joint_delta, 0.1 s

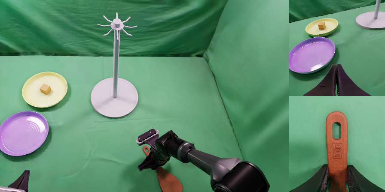R joints 32 100 -50 1 42 3, 239 -143 13, 2 1 -100, 48 -88 0, 25. L joints -12 1 -1 13 21 -7, 171 279 130, 94 -10 -32, -16 -97 -16, 0. Camera 3 9 878, 52 -12 -84, -5 -99 11

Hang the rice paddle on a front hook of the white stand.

R491448510509502485475
